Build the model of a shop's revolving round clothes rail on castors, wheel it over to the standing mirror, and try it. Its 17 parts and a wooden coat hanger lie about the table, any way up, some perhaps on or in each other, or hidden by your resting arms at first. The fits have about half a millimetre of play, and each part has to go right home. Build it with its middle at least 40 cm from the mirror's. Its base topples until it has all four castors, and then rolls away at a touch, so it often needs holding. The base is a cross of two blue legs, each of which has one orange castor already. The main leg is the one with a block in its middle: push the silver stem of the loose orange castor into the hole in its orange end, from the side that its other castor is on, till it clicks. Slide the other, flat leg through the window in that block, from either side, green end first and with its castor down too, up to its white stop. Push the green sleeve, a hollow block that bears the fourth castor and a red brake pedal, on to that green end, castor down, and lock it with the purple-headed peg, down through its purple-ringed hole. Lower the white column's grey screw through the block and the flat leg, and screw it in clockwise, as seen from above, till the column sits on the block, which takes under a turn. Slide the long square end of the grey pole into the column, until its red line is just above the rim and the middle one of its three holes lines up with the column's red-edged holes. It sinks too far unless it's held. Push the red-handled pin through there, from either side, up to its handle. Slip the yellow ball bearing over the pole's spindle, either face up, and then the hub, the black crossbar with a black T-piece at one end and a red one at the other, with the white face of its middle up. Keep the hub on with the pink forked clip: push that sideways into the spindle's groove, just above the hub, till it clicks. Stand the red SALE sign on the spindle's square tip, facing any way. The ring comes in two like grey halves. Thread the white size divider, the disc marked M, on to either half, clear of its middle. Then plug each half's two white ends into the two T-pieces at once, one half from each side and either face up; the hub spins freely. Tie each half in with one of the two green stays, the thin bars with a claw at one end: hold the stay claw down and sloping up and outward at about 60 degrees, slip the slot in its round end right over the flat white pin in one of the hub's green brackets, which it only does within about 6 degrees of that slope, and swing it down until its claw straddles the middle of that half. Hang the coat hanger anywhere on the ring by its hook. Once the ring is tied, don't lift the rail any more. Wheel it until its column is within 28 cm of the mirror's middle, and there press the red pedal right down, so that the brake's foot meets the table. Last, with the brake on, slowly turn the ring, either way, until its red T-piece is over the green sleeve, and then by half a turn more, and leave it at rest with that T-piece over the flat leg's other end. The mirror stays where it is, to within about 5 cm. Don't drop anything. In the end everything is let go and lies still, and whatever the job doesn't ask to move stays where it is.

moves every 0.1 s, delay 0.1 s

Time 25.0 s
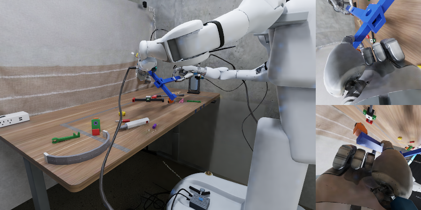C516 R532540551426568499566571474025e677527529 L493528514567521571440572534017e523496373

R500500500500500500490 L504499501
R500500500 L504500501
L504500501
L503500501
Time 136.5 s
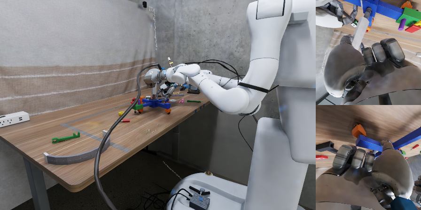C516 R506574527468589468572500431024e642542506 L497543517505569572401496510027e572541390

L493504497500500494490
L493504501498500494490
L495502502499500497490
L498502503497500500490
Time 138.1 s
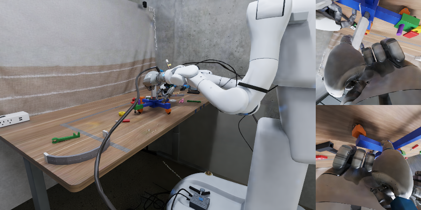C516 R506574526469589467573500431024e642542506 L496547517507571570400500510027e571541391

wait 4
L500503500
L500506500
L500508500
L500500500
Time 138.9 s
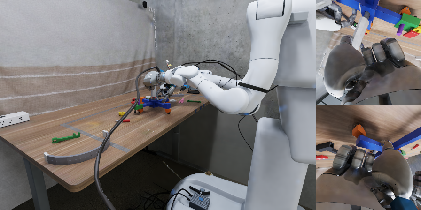C516 R506574527468589468572500431024e642542506 L496547517507570571401499510027e572541391

L500500500500500500490
hold
hold
hold
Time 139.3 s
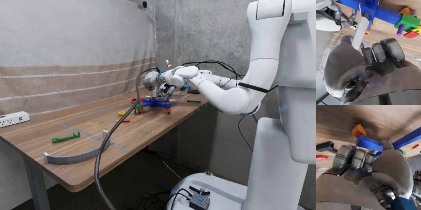C516 R506574527468589468572500431024e642542506 L496547517507570571400499510027e572541391

hold
L501499500499500501490
L502501500498500502490
L503503499500500502490
L502504498502500501490
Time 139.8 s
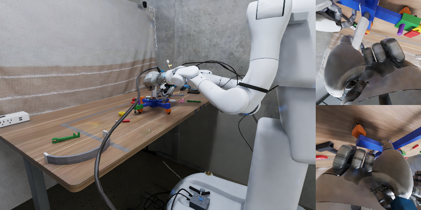C516 R506574527469589467572500431024e642542506 L496547518505571570401498510027e572541390

L500506497503500499490
L499506496502500497490
L498506498500500496490
L497504500498500496490
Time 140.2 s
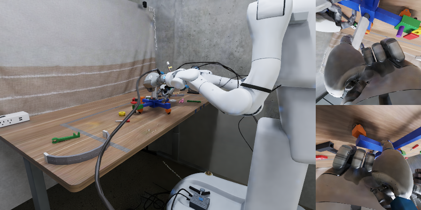C516 R506574526469589467573500431024e642542506 L496548517506568573401498510027e573541389

L498505502497500498490
L500504503496500500490
L502505502498500501490
L502504499501500502490
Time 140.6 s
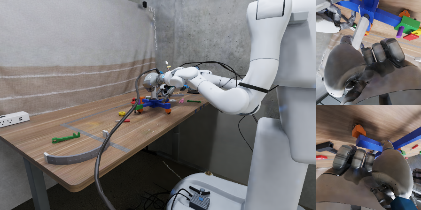C516 R506574526469589467573500431024e642542506 L496549517507570571400500510027e572541391

L502504498
L501505498
L500505499
L500506499
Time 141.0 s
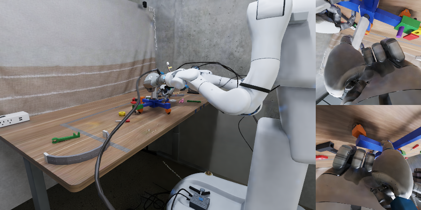C516 R506574527468589467572500431024e642542506 L496549517506569572401498510027e573541390

L500500500500500500490
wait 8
L500504500
L500506500
L500507499499500499490
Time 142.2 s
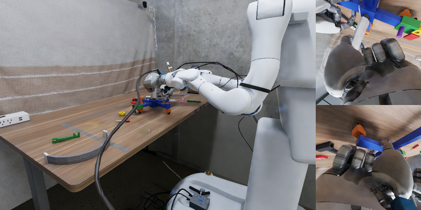C516 R506574527468589468572500431024e642542506 L496549518506569572401498510027e573541390

L500500500500500500490
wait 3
L500501500500500500522
L500501500500500500522
L500501500500500500516
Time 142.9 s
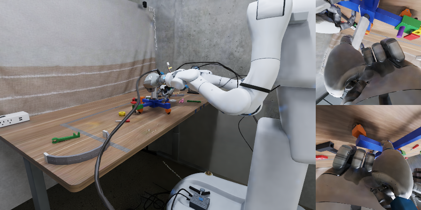C516 R506574527469589467573500431024e642542506 L496549518506569572401497510034e573541390

hold
hold
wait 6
L499491490
L499481480
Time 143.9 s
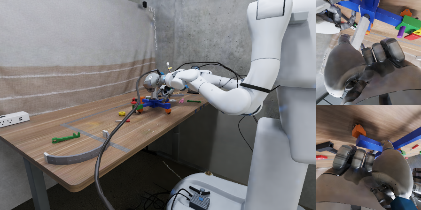C516 R506574526469589467573500431024e642542506 L496549517506569572401498510043e573541389

L497473476499500501500
L497470479498500501500
L497462486494502504500
L499454491491504506500
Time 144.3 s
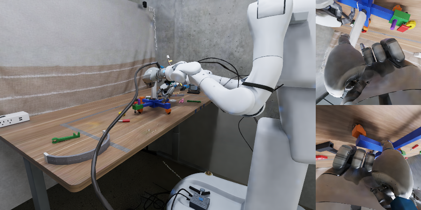C516 R506574526469589467573500431024e642542506 L496540509506572569401498511043e569539384

L500441501486508510500
L502437509480511512500
L501437513476513516500
L502441515474515518500
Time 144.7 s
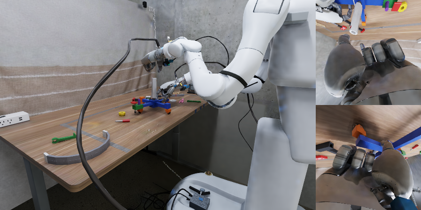C516 R506574526469589467573500431024e642542506 L496522508504588547403491524043e546528387

L502457515472515518500
L500469514471515518500e442424531
L501488513470515518500e456430529
L498499512470514519500
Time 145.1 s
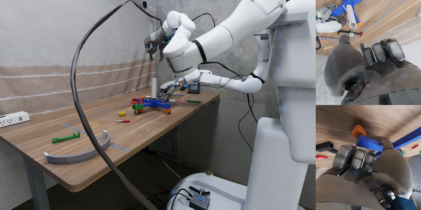C516 R506574526469589467573500431024e642542506 L498509513489599509415486550043e519502399

L501517511470513517500
L501526511472513516500e486453531
L501535508476511513500
L499538506479509512500
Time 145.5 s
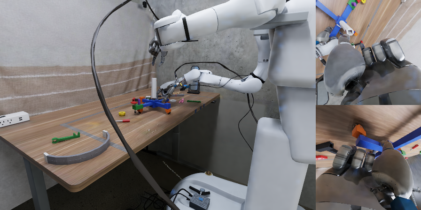C516 R506574526469589467573500431024e642542506 L499516517466590475429492570043e512484411

L499539502485506508500
L498535500489505505500e499489511
L495528496493503503500e497486503
L491521494496501503500
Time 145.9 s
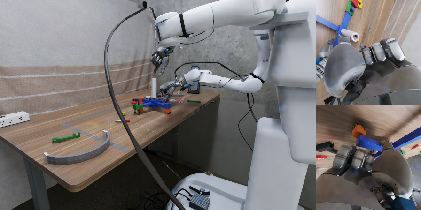C516 R506574526469589467573500431024e642542506 L499531518454581462436500577043e512481417

L490518492
L490517491
L494511494e498494495
L498504497e498491499
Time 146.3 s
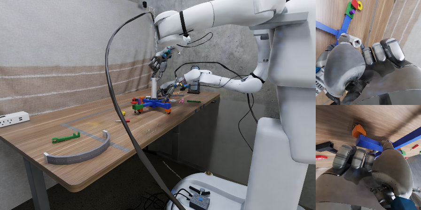C516 R506574526469589467573500431024e642542506 L496538516453579461436500577043e511480415

L498498499
L499498500
hold
hold
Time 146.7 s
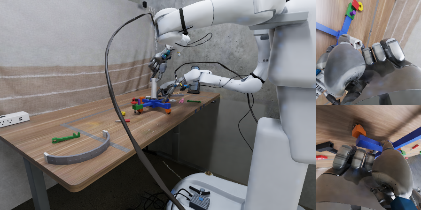C516 R506574526469589467573500431024e642542506 L495538515453579460436500577043e511479415

L499499500500500500460
L499499500500500500460
L500499500500500500477
L500499500500500500477
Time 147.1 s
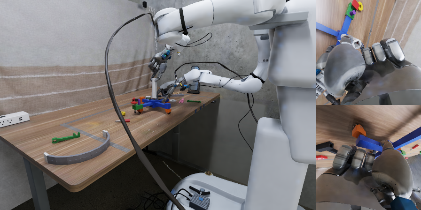C516 R506574526469589467573500431024e642542506 L495538516453579461436500577027e511479415

L500499500500500500477
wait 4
L500499500500508501490
L499501500500516501490
L499501499500519500490
L499500499500519500490
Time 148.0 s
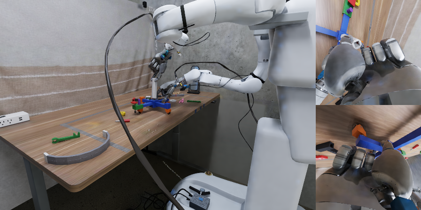C516 R506574527469589467572500431024e642542506 L495538516447579468449500586027e510477409

L499500499500519500490
L499500499500519500490
L498500499500519500490
L498500499500519500490
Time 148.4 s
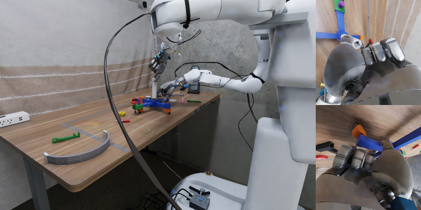C516 R506574527469589468572500431024e642542506 L495539516440579485475500597027e509473400

L499500499500519500490
L499502499500519500490
L499504500500519500490
L498504500499519500490
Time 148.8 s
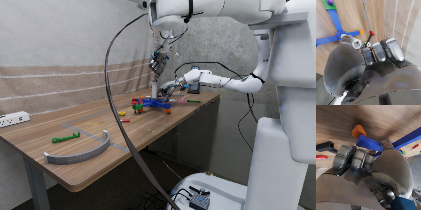C516 R506574527468589468572500431024e642542506 L495539516438579502503500600027e509469395

L499502499499519500490
L499501499499519500490
L500500500500500500490
L500500500500500500490
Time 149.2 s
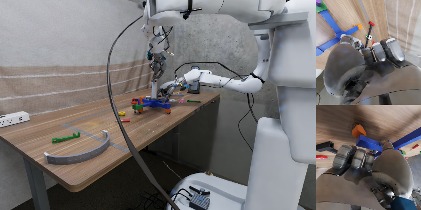C516 R506574526469589467573500431024e642542506 L495539516440579516526500597027e509466396

L502501500500505500490
hold
hold
hold
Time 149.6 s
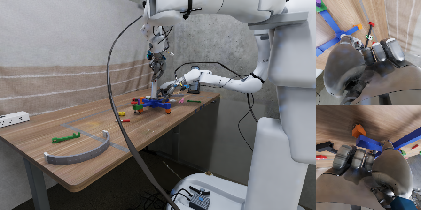C516 R506574526469589467573500431024e642542506 L494539516440578517528500596027e509466396

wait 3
L498500500500500498490
L496501500500500496490
L497501500
hold
L501500502
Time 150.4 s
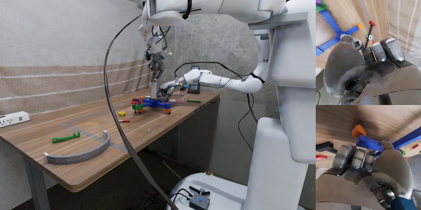C516 R506574526469589467573500431024e642542506 L493539516443580517528499596027e509466397

L501500502499500501490
L499501501499500500490
L497501500500500498490
L498501498502500498490
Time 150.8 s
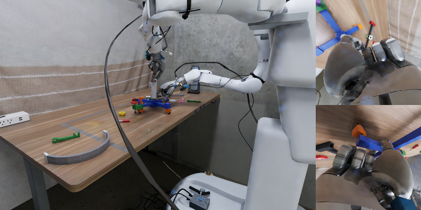C516 R506574527469589467572500431024e642542506 L493539517443581517528500596027e509466398

L500500497503500500490
L502501498501500502490
L504501500500500503490
L501501501499500501490
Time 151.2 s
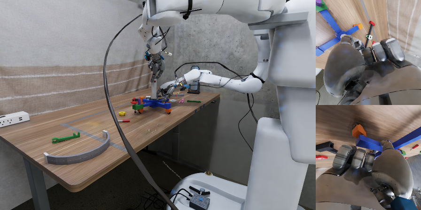C516 R506574527469589467572500431024e642542506 L494539516443580518528498596027e509467396

L499501501
hold
hold
hold
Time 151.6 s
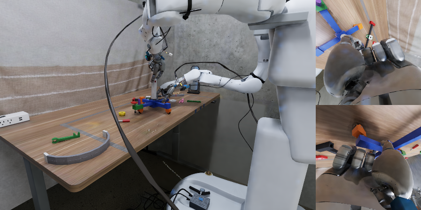C516 R506574527469589467572500431024e642542506 L494540516443580518528499596027e509466397

hold
L499500500
L499501500
L500500500
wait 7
L500500500500507500490
L499500501500514500490
L499500501500515499490
L499500501500515500490
L499500501500516500490
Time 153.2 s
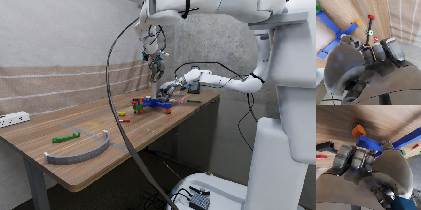C516 R506574527469589467572500431024e642542506 L494540516447580528546499589027e508465400

L499500501499516500490
L499500501499515499490
L499500501500515499490
L499500501500515500490
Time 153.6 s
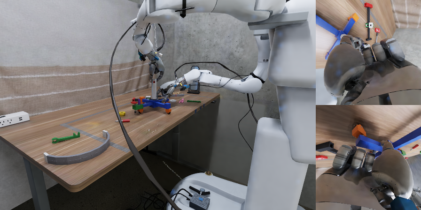C516 R506574527469589467572500431024e642542506 L494540517457580541568499574027e508462409

L500500501499515500490
L499500501499509500490
hold
hold
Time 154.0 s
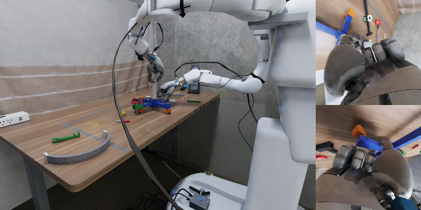C516 R506574527469589467572500431024e642542506 L494540517463580546577499564027e509461414

hold
hold
L499500500500500500525
L500500500500500500525
L500500500500500500518
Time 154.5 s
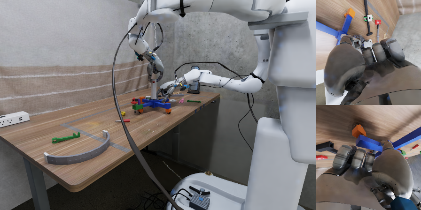C516 R506574527469589467572500431024e642542506 L494540517463580546577499564036e509461415

hold
hold
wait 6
L499500501501486500500
L499500499500482500500
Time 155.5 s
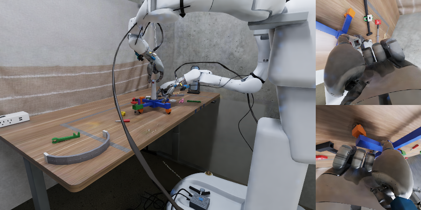C516 R506574527469589467572500431024e642542506 L493540518460580545574499567046e509461413

L503500496500479500500
L504499498500481500500
L505500498500477500500
L503500499500481500500
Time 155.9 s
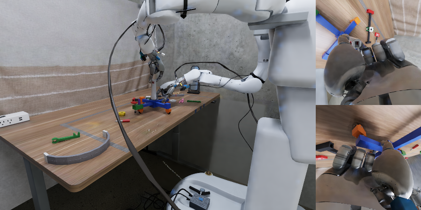C516 R506574527469589467572500431024e642542506 L493540517448580530550500587046e508465403

L505501497500475500500
L502501497500463501500
L507502496500459500500
L512502498501460499500
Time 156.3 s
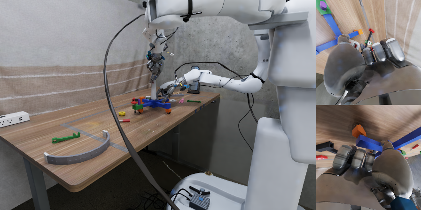C516 R506574527469589467572500431024e642542506 L491539516438579503505500600046e509470397

L511501500501460500500
L512502501501460499500e505531542
L512503501501460499500e508526554
L510504502501477498500
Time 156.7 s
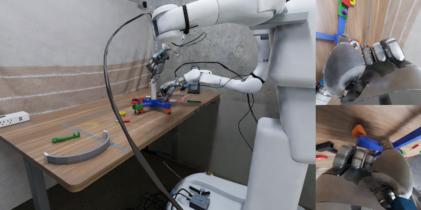C516 R506574527469589467572500431024e642542506 L492539514447578467446499584046e510479406

L507504503500495498500
L499503498
L499502499
hold
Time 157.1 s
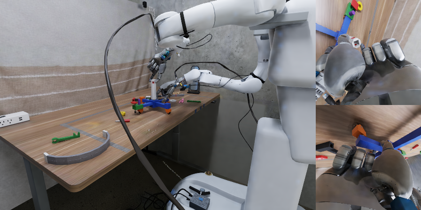C516 R506574527469589467572500431024e642542506 L494539515452579461437500577046e511482414

L500501499500500500460
L500501500500500500460
L500501500500500500477
L500501499500500500477
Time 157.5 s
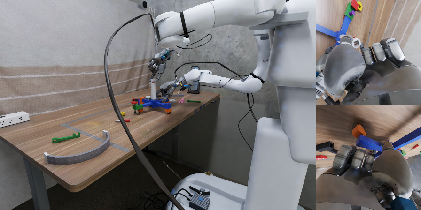C516 R506574527469589467572500431024e642542506 L494539515452579461436499577027e511482413

L501501499500500500477
hold
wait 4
L499501500499511500490
L499501501499522500490
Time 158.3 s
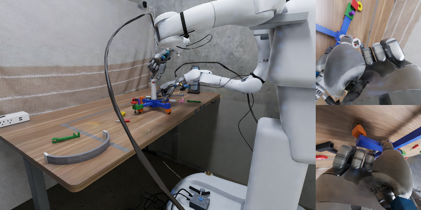C516 R506574527469589467572500431024e642542506 L494539515451579463439499579027e511481412

L498501500500526500490
L498501500500526500490
L498501499500526500490
L498501499499526500490
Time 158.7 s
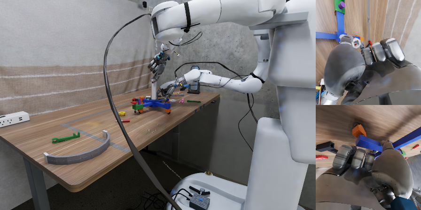C516 R506574527468589468572500431024e642542506 L494540516440579484472499596027e510477400

L498501500499526500490
L497501500499526500490
L498501500499526500490
L497501500499526499490
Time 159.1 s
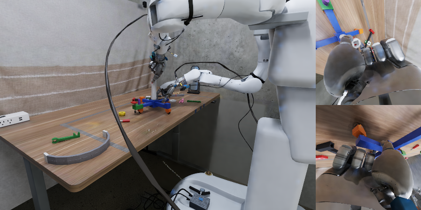C516 R506574527468589468572500431024e642542506 L494540517438578508511499599027e509471396

L497501500499526499490
L498501500499525500490
L499501501499525500490
L498501501499526500490
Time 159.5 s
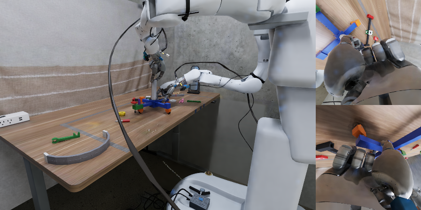C516 R506574527468589468572500431024e642542506 L494540517446578531549499587027e508467401

L498501501499526500490
L499501501499525500490
L498501500499513500490
L498501500
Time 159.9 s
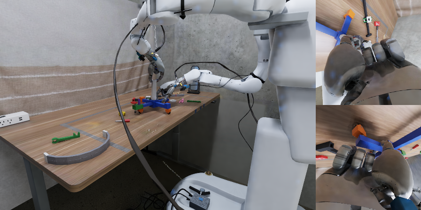C516 R506574527469589467572500431024e642542506 L494540518460578547576500565027e509463412

hold
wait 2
L499501500500500500525
L499501500500500500525
L499501500500500500518
